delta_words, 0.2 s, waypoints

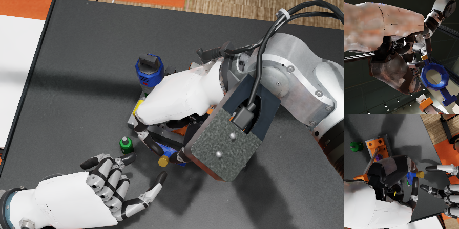R -8 531 174, -8 90 -42, -88 13 45, 10, tips 10 91 180, 0 116 179, -11 82 116, -28 85 117, -46 87 119. L -37 550 166, 76 18 63, -59 60 54, 65, tips 6 -62 187, -4 -145 182, -16 -84 118, -33 -83 117, -51 -87 118. Camera 765, 0 91 41, 100 0 0

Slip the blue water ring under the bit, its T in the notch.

R down 1 tipaway 0 close 10t500499500i500500500 L right 11 down 5 away 7 tipleft 1 open 7t500499500i500501500m500500500
